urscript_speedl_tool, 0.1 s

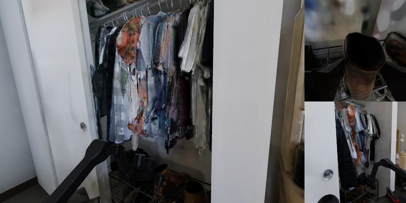R 8 584 777, 70 43 57, 65 -4 -76, 59. Camera 489, -1 18 98, 100 6 0

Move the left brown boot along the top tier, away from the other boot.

speedl(in_tool([-0.010, -0.016, 0.000, 0.00, 0.00, 0.00]), a=5)
rq_move(192)
